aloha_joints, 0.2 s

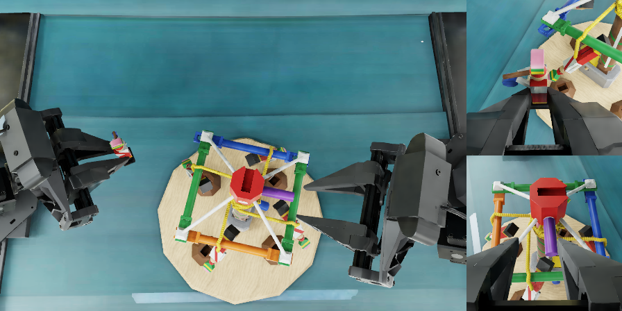R joints 31 -21 32 -57 46 75, -77 -84 287, 22 84 -50, 97 -26 -1, 33. L joints -28 -36 53 64 49 -87, 1 165 233, 36 -79 -50, -91 -41 -1, 11. Camera -160 12 775, 28 -1 -96, 0 -100 1
[-0.490, -0.629, 0.927, 1.123, 0.861, -1.518, 0.16, 0.538, -0.371, 0.561, -1.000, 0.801, 1.315, 0.47]

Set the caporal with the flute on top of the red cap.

[-0.289, -0.565, 0.766, 0.994, 0.634, -1.239, 0.00, 0.538, -0.371, 0.561, -1.000, 0.801, 1.315, 0.49]
